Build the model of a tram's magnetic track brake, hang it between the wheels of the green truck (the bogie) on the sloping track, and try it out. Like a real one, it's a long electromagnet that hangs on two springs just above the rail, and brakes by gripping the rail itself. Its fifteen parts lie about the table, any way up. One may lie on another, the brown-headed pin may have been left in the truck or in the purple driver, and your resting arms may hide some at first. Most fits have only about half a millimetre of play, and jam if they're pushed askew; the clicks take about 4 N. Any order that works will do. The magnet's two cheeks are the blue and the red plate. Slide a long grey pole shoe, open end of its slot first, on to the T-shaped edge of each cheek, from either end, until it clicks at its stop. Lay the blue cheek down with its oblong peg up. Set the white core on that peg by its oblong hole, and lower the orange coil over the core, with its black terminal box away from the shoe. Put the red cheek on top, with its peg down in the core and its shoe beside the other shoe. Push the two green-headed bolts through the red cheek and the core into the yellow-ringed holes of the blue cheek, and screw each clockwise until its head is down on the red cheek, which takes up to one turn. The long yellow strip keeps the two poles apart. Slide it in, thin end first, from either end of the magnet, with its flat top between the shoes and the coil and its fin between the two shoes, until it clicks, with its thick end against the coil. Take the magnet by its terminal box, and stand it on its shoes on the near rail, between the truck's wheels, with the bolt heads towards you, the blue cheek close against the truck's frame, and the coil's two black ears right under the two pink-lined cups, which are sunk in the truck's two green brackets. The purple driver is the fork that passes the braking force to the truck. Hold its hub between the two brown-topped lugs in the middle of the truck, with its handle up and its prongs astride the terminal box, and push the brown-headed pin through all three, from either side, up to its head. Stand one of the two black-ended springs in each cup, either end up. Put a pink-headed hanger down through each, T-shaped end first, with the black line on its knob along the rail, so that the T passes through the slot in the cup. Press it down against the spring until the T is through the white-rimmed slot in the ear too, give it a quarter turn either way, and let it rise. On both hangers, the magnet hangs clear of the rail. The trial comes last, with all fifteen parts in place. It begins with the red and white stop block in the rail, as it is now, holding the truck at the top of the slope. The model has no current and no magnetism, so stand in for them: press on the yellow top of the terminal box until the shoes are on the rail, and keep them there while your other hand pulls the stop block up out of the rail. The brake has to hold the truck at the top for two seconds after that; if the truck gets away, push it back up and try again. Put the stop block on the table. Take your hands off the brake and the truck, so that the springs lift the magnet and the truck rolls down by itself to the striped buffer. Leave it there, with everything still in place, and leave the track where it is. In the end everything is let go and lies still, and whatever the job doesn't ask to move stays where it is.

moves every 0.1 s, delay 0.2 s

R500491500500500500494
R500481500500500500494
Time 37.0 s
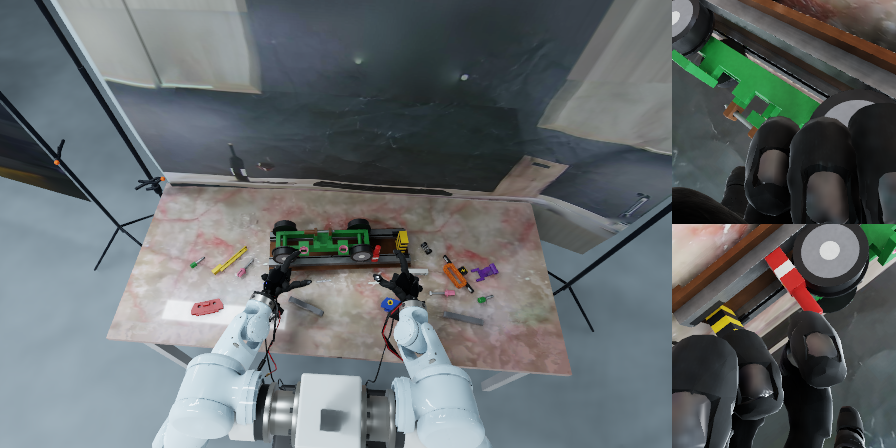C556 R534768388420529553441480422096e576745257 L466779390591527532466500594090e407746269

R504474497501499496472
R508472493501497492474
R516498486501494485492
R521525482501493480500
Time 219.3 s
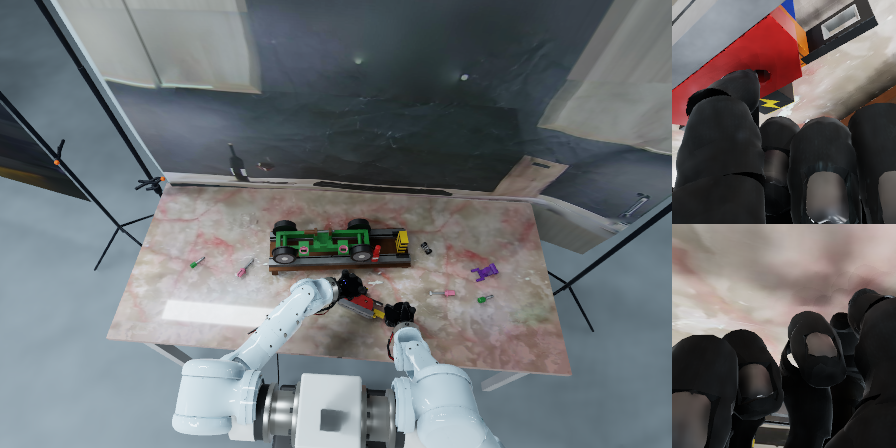C556 R538807366452586516460495409000e583740255 L515801379544586474553498585000e426751300

R494500501 L496507496
R494500501 L496508496
R494500501 L496508496
R494501500 L496508496
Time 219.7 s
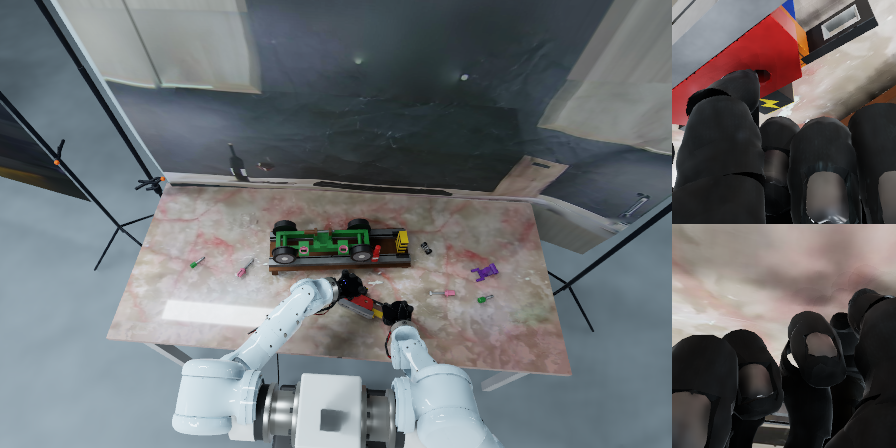C556 R536807367452586516459495409000e583741256 L515801379544586474553498585000e426751300

R494501500 L496508496
R493500500 L496508496
R493500500 L496508496
R493500500 L496508496
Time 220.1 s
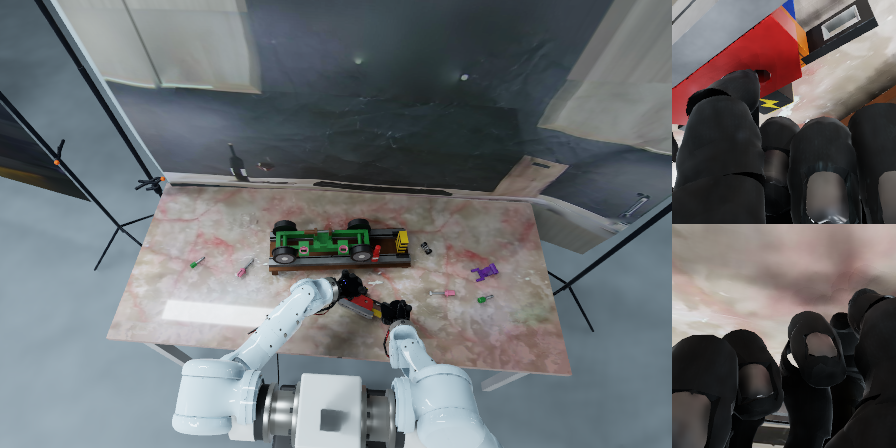C556 R535807367452586516459495409000e582742257 L515801379544586474553498585000e426751300

R495500500 L496508496
R495500499 L496509496
R495500499 L496509496
R495500499 L496508496
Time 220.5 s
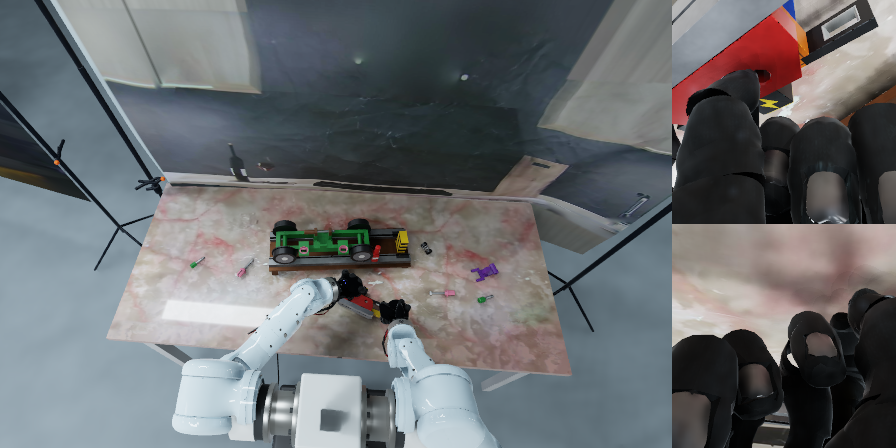C556 R534807368452586516459495409000e581742258 L515801379544586474553498585000e426751300

R496500499 L496508496
R496500499 L496508496
R496500499 L496507496
R496500499 L496507496
R496500499 L496507496
R496500499 L496507496
R497500499 L496507496
R498500499 L496507496
R498500499 L496507496
R498500499 L496507496
R503500497 L496507496
R509500495 L496507496
R515492497 L496507496
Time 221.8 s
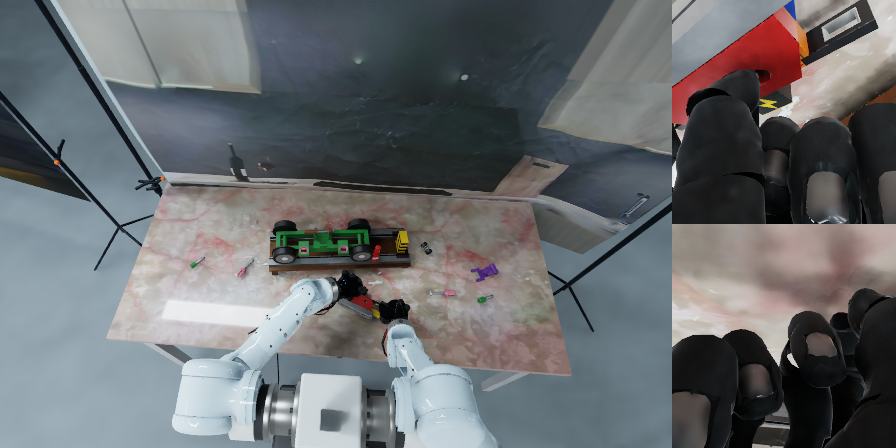C556 R534807368452586516460494409000e581742257 L515801379544586474553498585000e426751300

R519483501 L496507496
R516478505 L496508496
R512479507 L496508496
R508484506 L496509496
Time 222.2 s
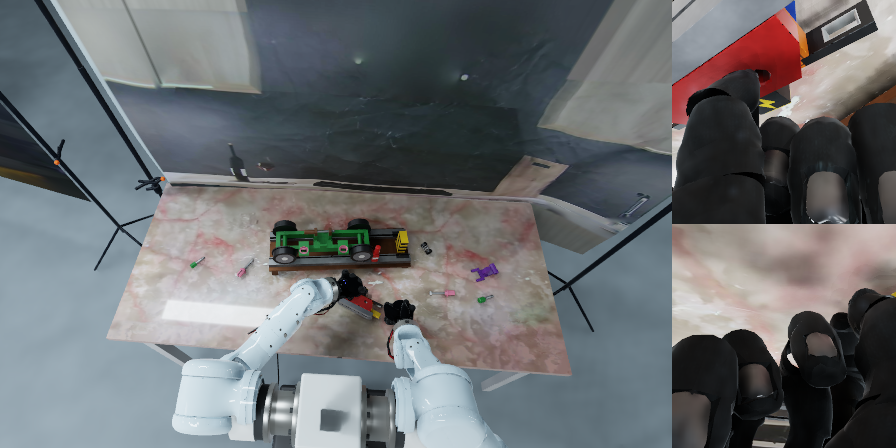C556 R538803366451586515460493408000e585739256 L515801379544586474553498585000e426751300

R506488505 L496509496
R505494503 L496509496
R505497503 L496508496
R504499502 L496508496
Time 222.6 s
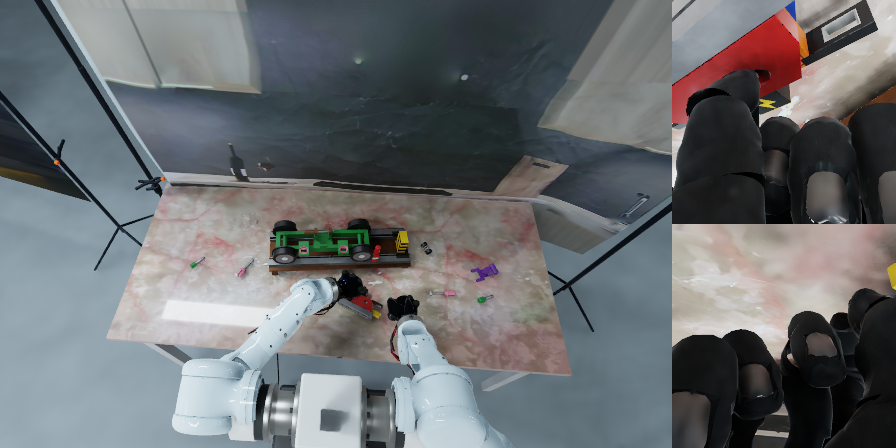C556 R539797368451586515461494408000e587738256 L515801379544586474553498585000e426751300

R504499502 L496508496
R504499502 L496507496
R504499502 L496507496
R504499502 L496507496
R503499501 L496507496
L496507496
L496507496
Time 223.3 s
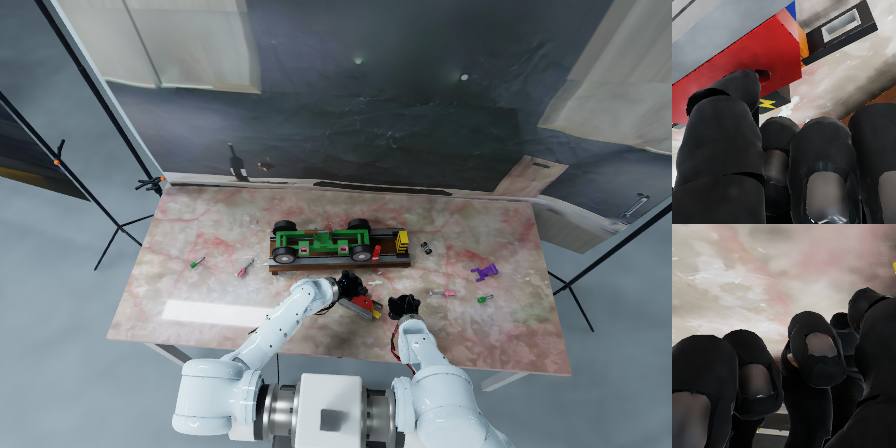C556 R540797368451586516460494408000e587738256 L515801379544586474553498585000e426751300

L496508496
L496508496
L496508496
L496509496
R511500502501498497534 L496509496
R521500504501495494534 L496509496
R535501507501491490519 L496508496
R544501509501488488500 L496508496
R553499511502487486500 L496507496
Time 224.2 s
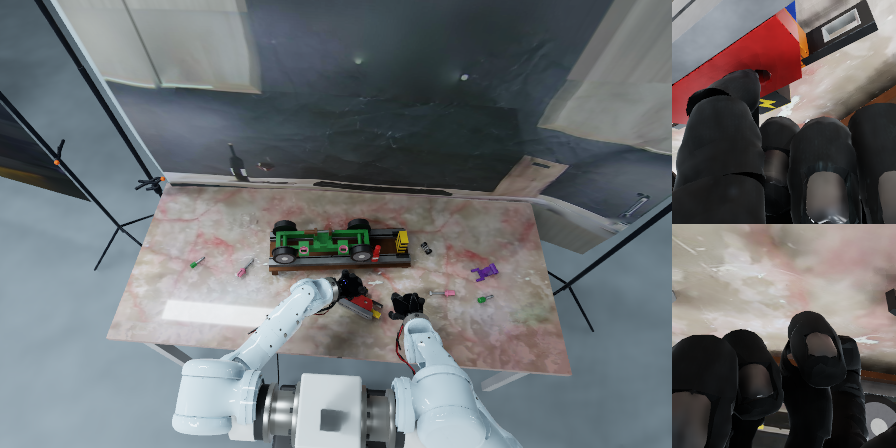C556 R546797369456589514465497406029e592735257 L515801379544586474553498585000e426751300

R557499512502486485500 L496507496
R558501511501486485500 L496507496
R558501511501486485500 L496507496
R558500512502486484500 L496507496
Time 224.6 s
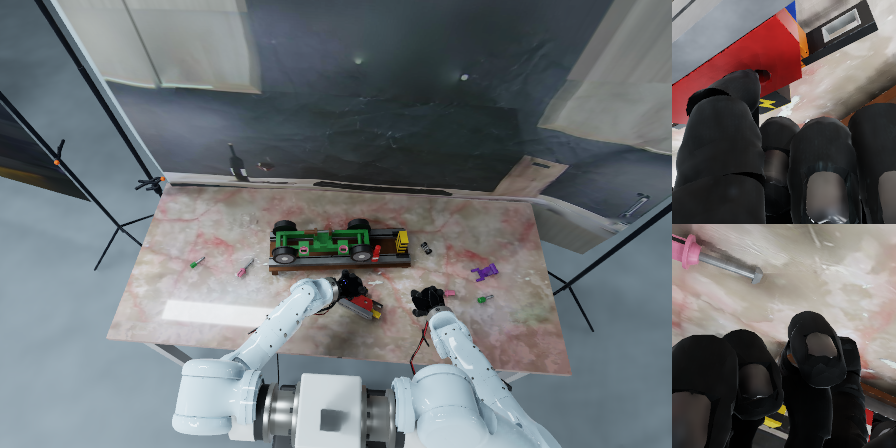C556 R567797372473596508485504401030e603724262 L515801379544586474553498585000e426751300

R558500512502486484500 L496508496
R558501511501486485500 L496508496
R558501510501486485500 L496508496
R558502510501486484500 L496508496
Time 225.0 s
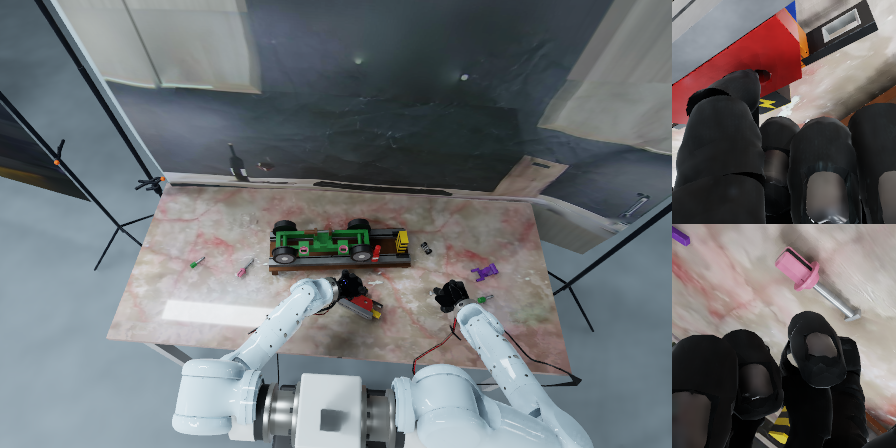C556 R590797376494600506509507401030e611715268 L515801379544586474553498585000e426751300

R558502510501486485500 L496509496
R549501509501488488500 L496509496
R542501507501491489500 L496509496
R529501505500494492500 L496508496
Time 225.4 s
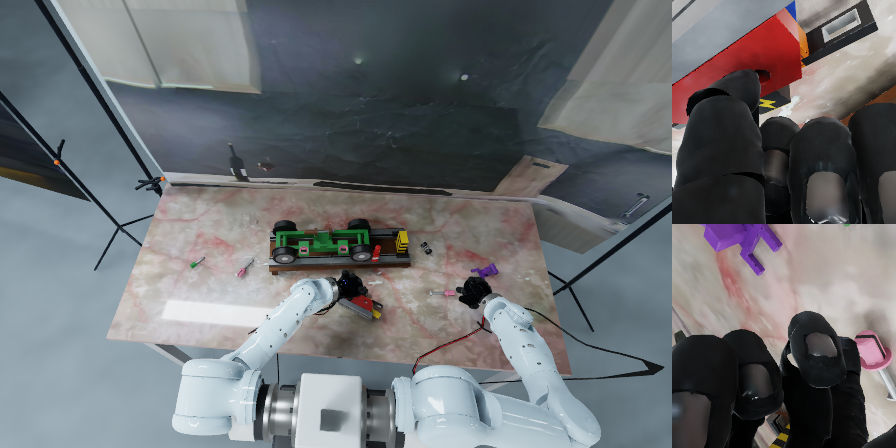C556 R613797380514599509532504405030e614711275 L515801379544586474553498585000e426751300

R521500503500496495500 L496508496
R509500502500497498500 L496507496
R503501500 L496507496
L496507496
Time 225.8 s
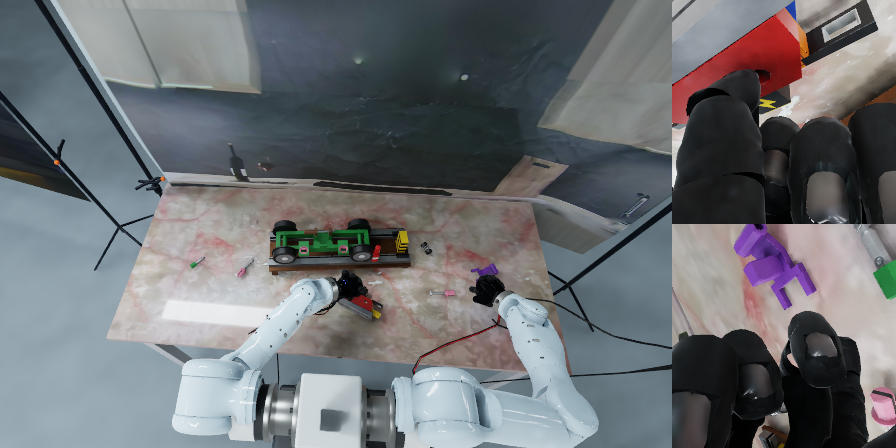C556 R624797381524597511540500408030e614711278 L515801379544586474553498585000e426751300

R499502499 L496507496
R499502499 L496507496
L496508496
L496508496
L496508496
L496508496
L496509496
L496509496
R500507501500502500500 L496509496
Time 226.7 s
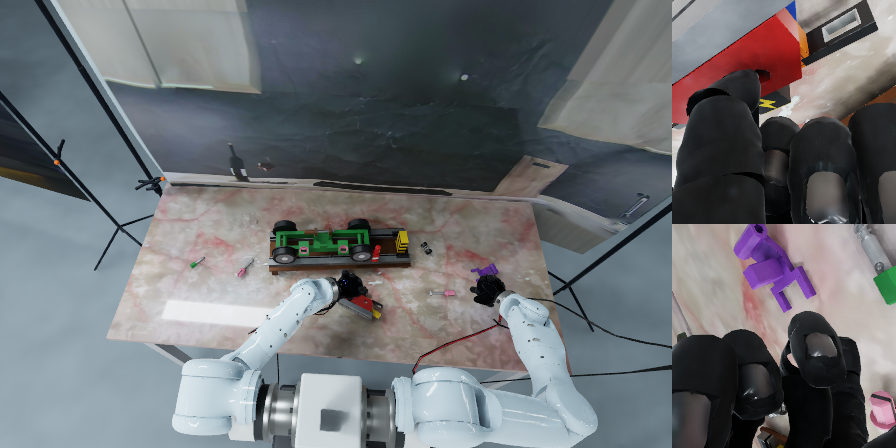C556 R625797381524597511541500409030e614711279 L515801379544586474553498585000e426751300

R501513502500505500500 L496508496
R502521502500506500500 L496508496
R503526503500505500500 L496507496
R503524502500503500500 L496507496
R503518502 L496507496
